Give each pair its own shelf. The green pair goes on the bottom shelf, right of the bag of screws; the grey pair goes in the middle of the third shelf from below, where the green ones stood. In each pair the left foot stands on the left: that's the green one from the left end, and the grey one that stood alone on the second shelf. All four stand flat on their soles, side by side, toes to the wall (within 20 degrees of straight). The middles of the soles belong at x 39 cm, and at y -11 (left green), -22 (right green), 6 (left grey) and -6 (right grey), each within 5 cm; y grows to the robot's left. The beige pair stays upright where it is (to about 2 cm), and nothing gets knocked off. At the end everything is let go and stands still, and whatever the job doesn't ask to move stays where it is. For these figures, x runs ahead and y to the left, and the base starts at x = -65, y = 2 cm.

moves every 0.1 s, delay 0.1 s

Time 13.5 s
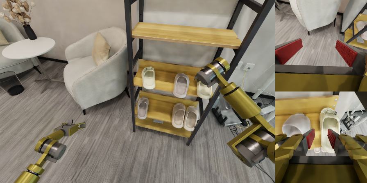C544 R607640415525575561593499463036e616611303 L398704378500567574600499500083e392646236 E500545

hold
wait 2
R502504504
R503509508
R504511509
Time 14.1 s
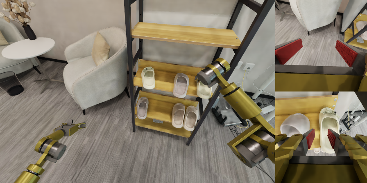C544 R608641416525575561593499463036e616611303 L398704378500567574600499500083e392646236 E500545

R504510508
R504510508
R504509508
R504509508
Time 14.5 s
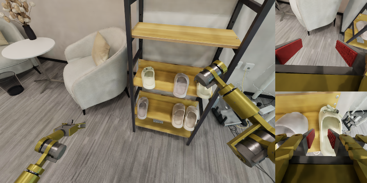C544 R610646419525575561593499463036e616611303 L398704378500567574600499500083e392646236 E500545

R504509508
R504510508
R504510508
R504510508
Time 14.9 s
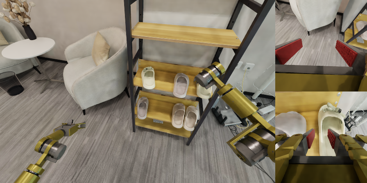C544 R612650423525575561593499463036e616610304 L398704378500567574600499500083e392646236 E500545

R504509508
R503508507
R503507506
R502505504
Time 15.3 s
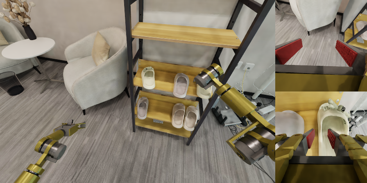C544 R613654426526575561593499463036e616609304 L398704378500567574600499500083e392646236 E500545

R501503503
R501502502500500501464
R500500500500500501464
R500499500500500500475
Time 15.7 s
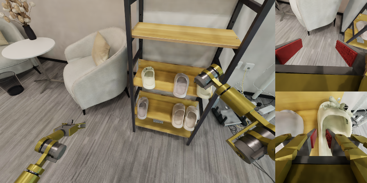C544 R613656427525575561593499463016e616609305 L398704378500567574600499500083e392646236 E500545

R500500500500500500494
hold
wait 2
R487487500
R475474499
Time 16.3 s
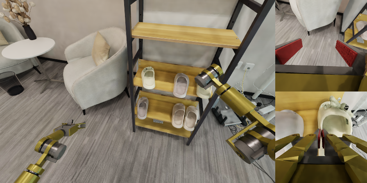C544 R613655427525576560593499462004e616610304 L398704378500567574600499500083e392646236 E500545

R473470485508500497497
R478471470516500494497
R478476464517499493497
R481482462515500493497
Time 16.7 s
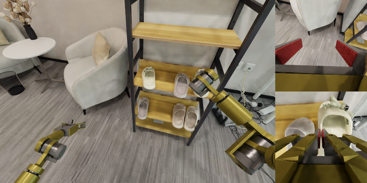C544 R602642419529564571593500462003e614617299 L398704378500567574600499500083e392646236 E500545

R480478463516500493497
R479477462517500493497
R479478462517500493497
R480477462516500493497
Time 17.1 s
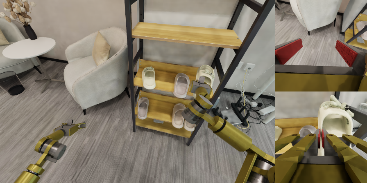C544 R594630403536539585592500461003e615629285 L398704378500567574600499500083e392646236 E500545

R480477462516500493497
R480476463517500493497e489521466
R480477463516500493497e485521464
R480480462515501493497
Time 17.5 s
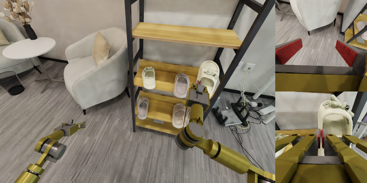C544 R586619387539512591592501461003e613637274 L398704378500567574600499500083e392646236 E500545

R488489478509500496497
R496499495e498504492
Re497502495
hold
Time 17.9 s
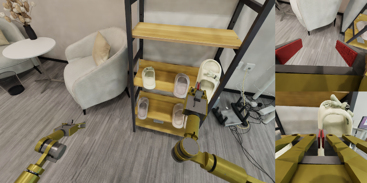C544 R582615380539500592592500461003e611640267 L398704378500567574600499500083e392646236 E500545

hold
hold
R501507500e500501497
R502527500497500501497e502504488
R503556497493499503497e504508476
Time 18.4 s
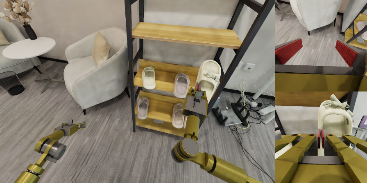C544 R582617380539501592592501461003e611641265 L398704378500567574600499500083e392646236 E500545

R506584491490499505497e507510465
R511609481486499506497e510510455
R516629466483499508497e511508447
R521642447481501510497e512505442
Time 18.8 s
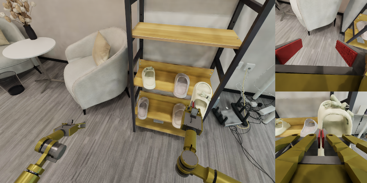C544 R585656374536519591593504463003e614645250 L398704378500567574600499500083e392646236 E500545

R527652424479503510497e512500438
R519588449487502505497e507499463
R523586436486503506497e508495461
R533620397480506512497e511490447
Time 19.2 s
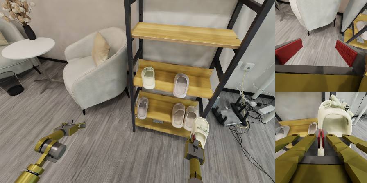C544 R594707350534545582591506459003e618645229 L398704378500567574600499500083e392646236 E500545

R526580423485504506497e508492463
R525565421486505505497e506491469
R536587382481510509497e508485457
R526556416487506504497e505489471
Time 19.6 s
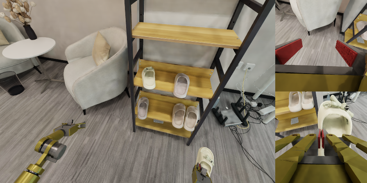C544 R606745311533568565586507449003e622641213 L398704378500567574600499500083e392646236 E500545

R524540423489506503497e505489476
R529546402486509505497e506486471
R528539404487508504497e505486473
R517519445493505502497e503491484
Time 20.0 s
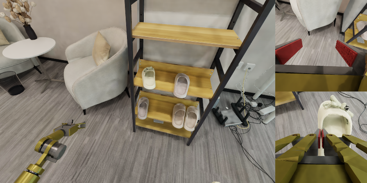C544 R618766272535581546579501438003e624636201 L398704378500567574600499500083e392646236 E500545

R507507479497501500497e501497494
R501501497
hold
hold
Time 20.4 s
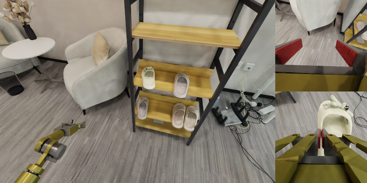C544 R621769263535584542577499436003e625634198 L398704378500567574600499500083e392646236 E500545

hold
B505500505
B510500511
B514500515
B518500518
B519501520
B519501521
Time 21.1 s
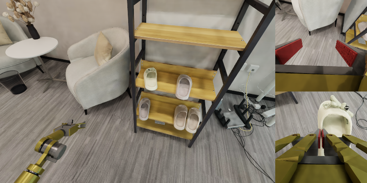C544 R621769263535584542577500436003e625634197 L398704378500567574600499500083e392646236 E500545

B519501521
B519501521
B519500521
B519500521
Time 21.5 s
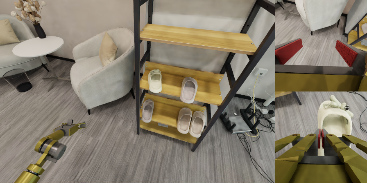C544 R621769263535584542577500436003e625634197 L398704378500567574600499500083e392646236 E500545

B519500522
B518501522
B518501522
B519501521
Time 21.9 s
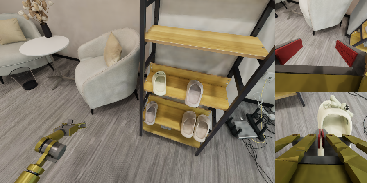C544 R621769263535584542577500436003e625634197 L398704378500567574600499500083e392646236 E500545

B519501521
B519500521
B519500521
B519500521
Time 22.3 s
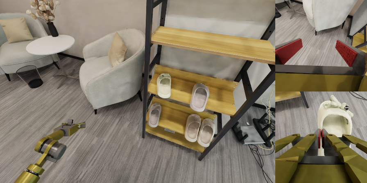C544 R621769263535584542577500436003e625634197 L398704378500567574600499500083e391646236 E500545

B519501521
B519501521
B519501522
B519500522
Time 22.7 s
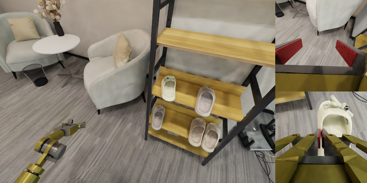C544 R621769263535584542577500436003e625634197 L398704378500567574600499500083e392646236 E500545

B519500522
B519500521
B519500521
B519501521
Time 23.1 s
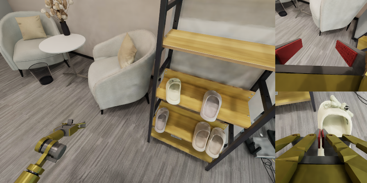C544 R621769263535584542577500436003e625634197 L398704378500567574600499500083e392646236 E500545

B519501521
B519501521
B519500522
B519500522
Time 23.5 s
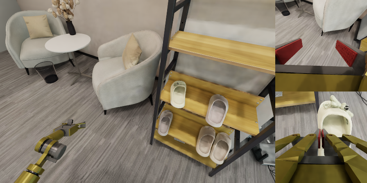C544 R621769263535584542577500436003e625634197 L398704378500567574600499500083e392646236 E500545

B519500521
B519500521
B519500521
B519500521
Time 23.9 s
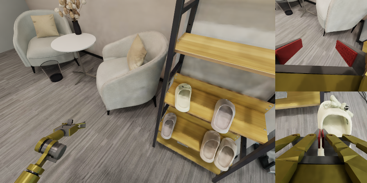C544 R621769263535584542577500436003e625634197 L398704378500567574600499500083e392646236 E500545

B519500522
B519501522
B519501522
B519501521
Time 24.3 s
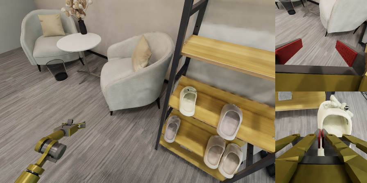C544 R621769263535584542577500436003e625634197 L398704378500567574600499500083e392646236 E500545

B519500521
B519500521
B519500521
B519500521
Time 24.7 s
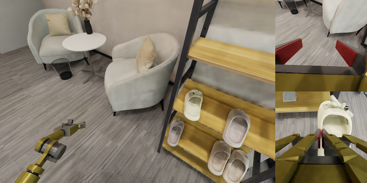C544 R621769263535584542577500436003e625634197 L398704378500567574600499500083e392646236 E500545

B519500522
B519500522
B514500516
B509500510
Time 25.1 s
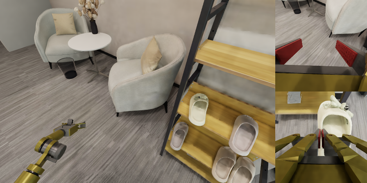C544 R621769263535584542577500436003e625634197 L398704378500567574600499500083e392646236 E500545

B505501506
hold
hold
hold
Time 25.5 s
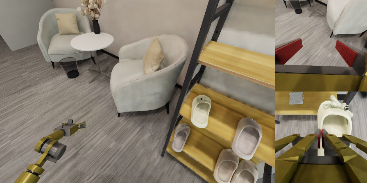C544 R621769263535584542577500436003e625634197 L398704378500567574600499500083e392646236 E500545

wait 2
R503504504
R506508507501500499497
R507508509502500498497
R506508510502500498497
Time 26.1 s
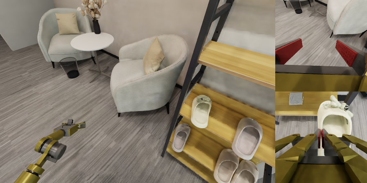C544 R623771265536583543577499437003e625635200 L398704378500567574600499500083e392646236 E500545

R506509510502500499497
R506508509502500499497
R507508509
R506508509502500499497
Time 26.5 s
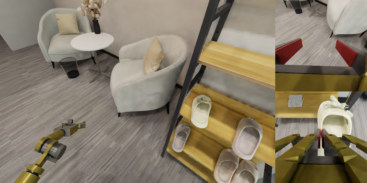C544 R625775268538581545577500436003e623638205 L398704378500567574600499500083e392646236 E500545

R506508510
R506509510501500498497
R507508510502500498497
R505507509
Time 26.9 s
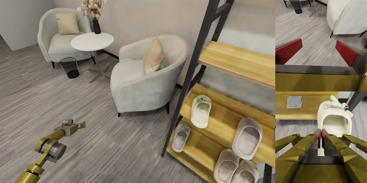C544 R628778272539579547577500436003e621641211 L398704378500567574600499500083e392646236 E500545

R506508509501499498497
R506509509502500498497
R506508510
R506508511502499499497
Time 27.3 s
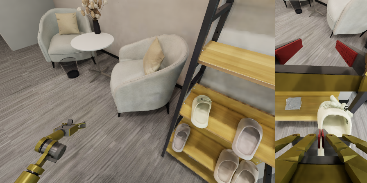C544 R631782276541577549577500436003e619643218 L398704378500567574600499500083e392646236 E500545

R507508510502499498497
R505508510501500498497
R506506511
R506504512
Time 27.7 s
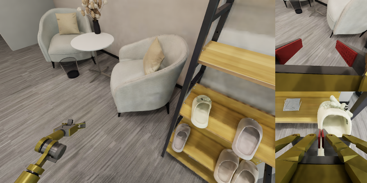C544 R634785279542575550577500436003e615645228 L398704378500567574600499500083e392646236 E500545

R508504511
R509504511
R508504512
R506503509
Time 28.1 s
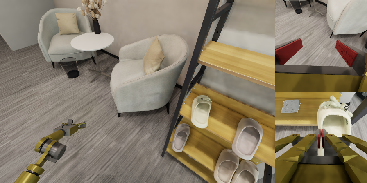C544 R638787284543575550577500436003e613646235 L398704378500567574600499500083e392646236 E500545

R505502509
R507503510
R508504513
R508504513e507506502
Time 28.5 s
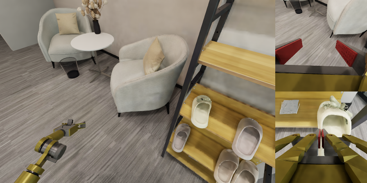C544 R640788287542575551577500436003e610646244 L398703378500567574600499500083e392645236 E500545

R509505510e510506500
R505503507e506504499
R499504511501496500497e510506495 Le498508501
R513505508
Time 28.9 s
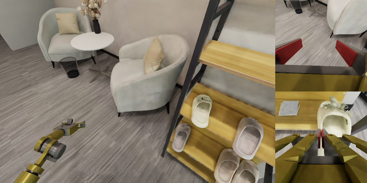C544 R643788292542575551578500437003e611646247 L398702378500567574600499500083e391645236 E500545

R511505509
R510504510
R509504512e510505499 L499498500
R509505510e513506497
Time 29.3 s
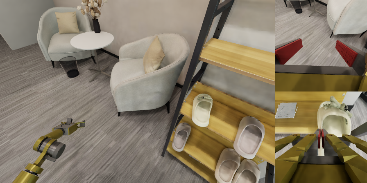C544 R647788295542575551577500437003e612645249 L398700378500567574600499501083e391645236 E500545

R508503505
R505502509e507503498 L500498500
R508504510e514505496 L500498500
R514504510
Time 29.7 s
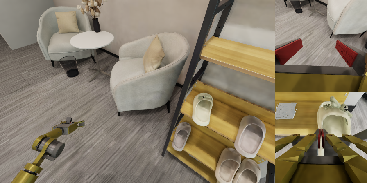C544 R650788298542575551577500436003e615645251 L398698378500567574600499501083e391645237 E500545

R509503512e512506497
R509504510e515506495
R512504510
R505502509e507504497 L500498500
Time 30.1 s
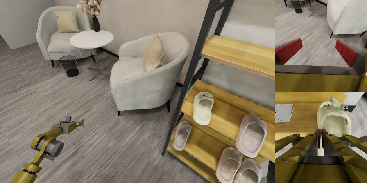C544 R654787302542575551577500436003e617644253 L398696378500567574600499501083e390645237 E500545

R506504506e511505495 L500498500
R509505508e511507496 L500497499
R513506509
R511506509
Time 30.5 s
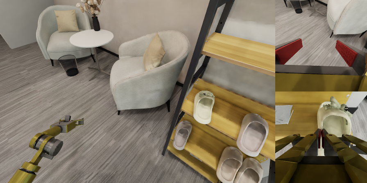C544 R657785305542575551577500437003e620643254 L398693378500567574600499501083e390645237 E500545

R510506509
R508504506 L500497500
R507503506 L500497500
R505504507 L500497500
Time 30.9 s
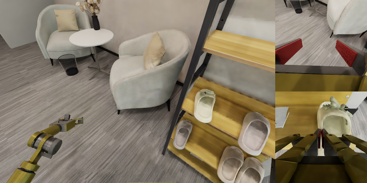C544 R662784308542575551577500436003e621642256 L398691378500567574600499501083e390645238 E500545

R505504505 L500498500
R504502503 L500498500
R501501503500499500527 L500498500
R500501502500499500527e505502497
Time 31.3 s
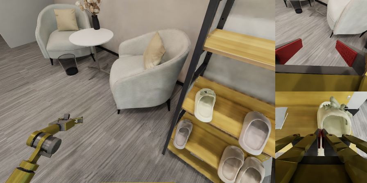C544 R663784310542575551577500437004e620642258 L398689378500567574600499501083e390645238 E500545

R500501501500500500523e507502495
R500501499500500500506
hold
Re504502496
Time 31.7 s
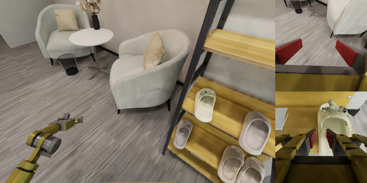C544 R663784311542575551577500437028e620642258 L398689378500567574600499501083e389645238 E500545

Re505501496
R496498496e503499494
R493497491e501497492
R496496486e484497497
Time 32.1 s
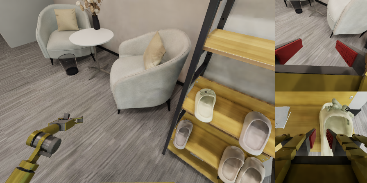C544 R661784310541575552578500437028e623642256 L398689378500567574600499501083e389645238 E500545

R493496488e470496502
R495499492e461498506 Le502490497
R495500491e453498508 Le502488497
R488496492e468496502
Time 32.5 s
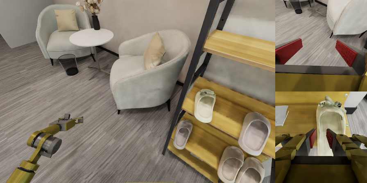C544 R660784306542575551577500436028e625642253 L399690378501567574600499500083e390646238 E500545

R491498488e473498499
R492498488e466497501 L500502500e501491498
R492498488e464499499 L500502500e501491498
R486497487
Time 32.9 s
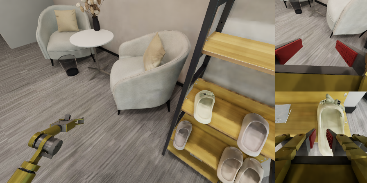C544 R656786302541575552578500437028e621644250 L399692378501567574600499500083e390646238 E500545

R494498487e508502469 L500502500
R495499489e504502475 L500503500
R486487478e517497444 L500503500
R473475468e522492421
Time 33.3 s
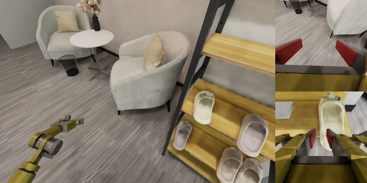C544 R651785297542575552578500437028e622644240 L398693378501567574600499500083e390645238 E500545

R475474459500502501505
R477478464500501501505
R476479468499500501508
R476479468499500500506
